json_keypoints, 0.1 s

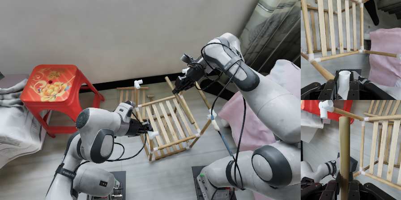R 373 -107 606, -25 64 -73, 20 -70 -68, 18. L 185 42 570, 15 -61 -78, 16 -76 63, 21. Camera -110 50 1338, 52 -3 -86, -6 -100 -1
{"right": {"points": [402.2, -184.2, 693.6, 368.9, -94.0, 619.3, 376.5, -120.7, 593.3]}, "left": {"points": [167.4, 115.4, 663.2, 188.4, 26.4, 582.7, 182.0, 58.0, 556.7]}}

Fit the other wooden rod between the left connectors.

{"right": {"points": [396.2, -153.8, 685.9, 363.2, -67.5, 608.8, 367.3, -80.9, 594.6]}, "left": {"points": [167.2, 115.7, 663.1, 186.6, 34.8, 576.0, 183.5, 50.2, 563.3]}}
